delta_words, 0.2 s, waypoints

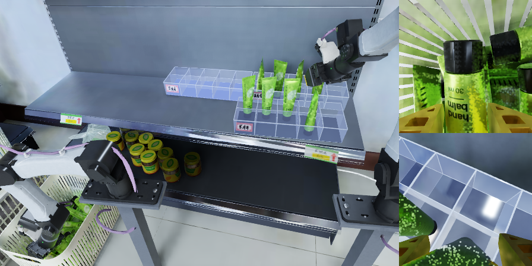R 355 481 820, -15 71 69, 98 1 21, 54. L -643 936 501, -56 82 -7, 31 29 91, 33. Camera 1016, -5 64 77, 100 8 0

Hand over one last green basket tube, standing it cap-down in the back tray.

R up 10 near 1 tipaway 1 open 1 L right 2 up 13 away 1 tipaway 0 close 33
